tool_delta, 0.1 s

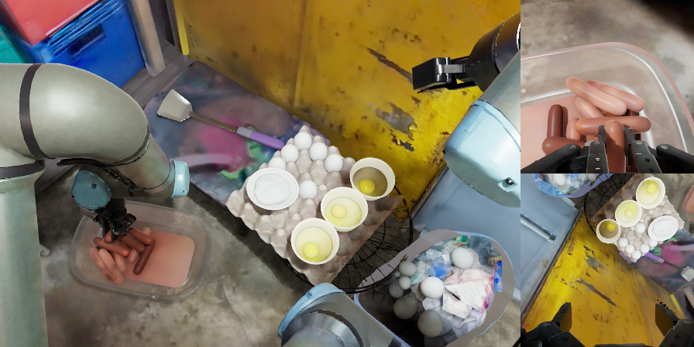R 263 505 400, -1 88 48, -100 2 -7, 87. L -366 1149 428, -17 91 -38, -91 0 42, 21. Camera 1232, 1 89 46, 100 -1 0

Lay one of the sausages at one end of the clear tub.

L524474467496493515499
